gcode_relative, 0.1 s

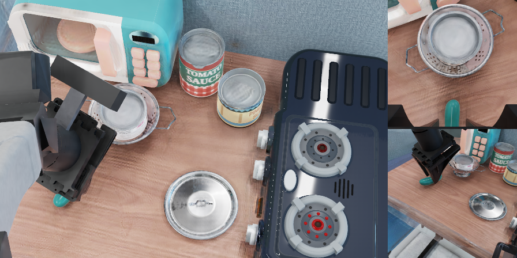R 286 71 25, 41 -13 -90, -34 -94 -2, 38. Camera -11 -161 793, 47 10 -88, 21 -98 0

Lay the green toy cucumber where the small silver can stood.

G91 G1 X0.3 Y0.5 Z0.2 A0.0 B0.0 C0.0 S38.1
